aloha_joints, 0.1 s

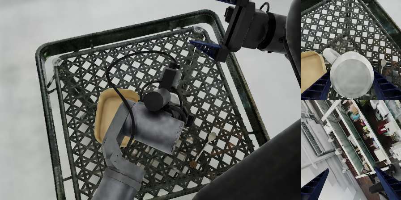R joints -9 -22 -8 -67 -138 77 -81, 398 -172 338, 60 76 26, -34 53 -78, 103. L joints -28 21 -48 -98 26 62 84, 329 -51 122, 29 -47 -83, -81 -59 5, 74. Camera 80 183 958, 33 -23 -92, -57 -82 0
[-0.490, 0.366, -0.843, -1.717, 0.451, 1.084, 1.472, 0.71, -0.158, -0.391, -0.133, -1.166, -2.402, 1.351, -1.407, 1.00]

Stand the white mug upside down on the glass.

[-0.491, 0.313, -0.913, -1.589, 0.381, 1.060, 1.487, 0.58, -0.158, -0.391, -0.133, -1.166, -2.402, 1.351, -1.407, 1.00]
